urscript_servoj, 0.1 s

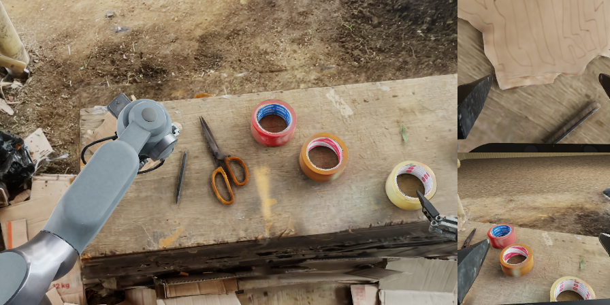R joints -101 62 71 135 41 -34 -23, 417 -322 275, 92 26 -28, 27 -96 -1, 101. L joints -6 -60 49 -65 -146 15 -69, 652 189 24, 27 4 -96, 57 -81 12, 97. Camera 112 93 1192, 41 -6 -91, -14 -99 0
servoj([-1.7542, 1.0815, 1.2328, 2.3576, 0.7192, -0.5857, -0.4050]) # right
rq_move(0) # right
servoj([-0.1061, -1.0513, 0.8628, -1.1270, -2.5440, 0.2660, -1.2082]) # left
rq_move(12) # left

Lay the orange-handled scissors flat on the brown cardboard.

servoj([-0.1291, -1.0895, 0.8690, -1.1400, -2.5442, 0.2830, -1.2325]) # left
rq_move(52) # left
